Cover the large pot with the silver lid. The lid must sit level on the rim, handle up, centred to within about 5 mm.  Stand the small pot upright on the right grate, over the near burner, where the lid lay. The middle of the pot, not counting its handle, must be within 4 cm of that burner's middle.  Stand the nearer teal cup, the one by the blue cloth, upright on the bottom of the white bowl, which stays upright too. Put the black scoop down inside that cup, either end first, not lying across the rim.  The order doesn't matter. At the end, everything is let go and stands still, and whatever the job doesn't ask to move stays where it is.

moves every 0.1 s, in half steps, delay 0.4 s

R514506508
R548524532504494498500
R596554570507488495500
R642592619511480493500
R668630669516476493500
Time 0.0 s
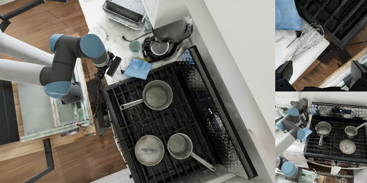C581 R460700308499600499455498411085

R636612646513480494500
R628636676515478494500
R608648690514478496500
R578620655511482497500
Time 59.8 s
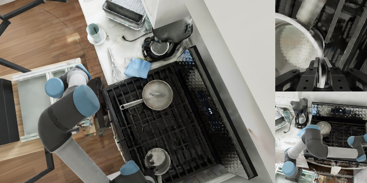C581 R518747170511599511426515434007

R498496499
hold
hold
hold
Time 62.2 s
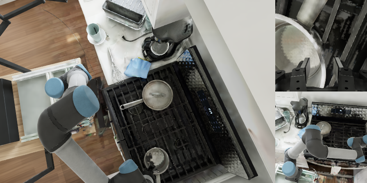C581 R517750170512599510426516435036

R498486499500500500514
R498474496500500500514
R496462495500500500514
R497450494498500499514
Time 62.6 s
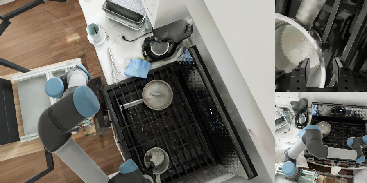C581 R517750170512599511426516435036

R496444491498500499505
R496442491
R494440490498500499536
R494440490498500499536
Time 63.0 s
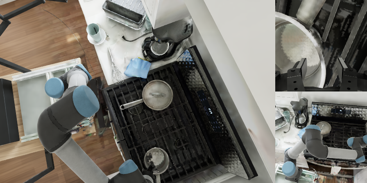C581 R516749170511599511425516435049

R494438490498500499535
R494438490498500499535
R494438490498500499524
R494438490498500499509
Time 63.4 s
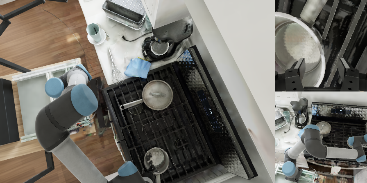C581 R516743170511599511425516435050

R495450493
R497462494
R498474495
R500480496
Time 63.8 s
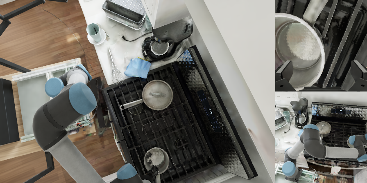C581 R515736169511599511425516435085

R500484496
R500488496
R499492497
R499496497
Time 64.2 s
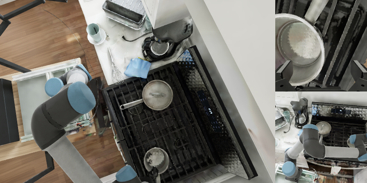C581 R515734169511599511425516435085

hold
hold
hold
hold
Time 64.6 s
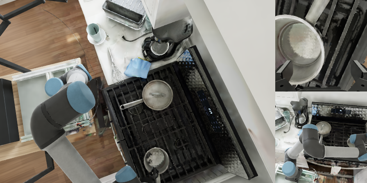C581 R515732168512599511425516435085

hold
hold
hold
hold
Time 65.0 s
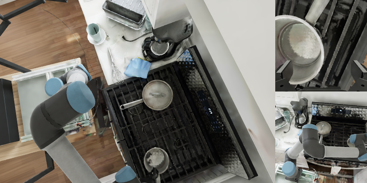C581 R515732168512599510425516435085

hold
hold
hold
hold
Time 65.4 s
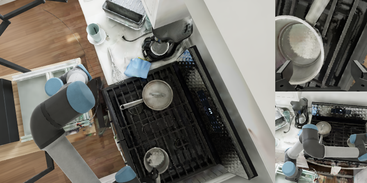C581 R515732168512599510426516435085

hold
hold
hold
hold
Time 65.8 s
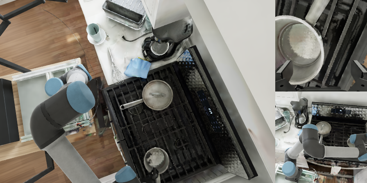C581 R515732168512599510426516435085

done
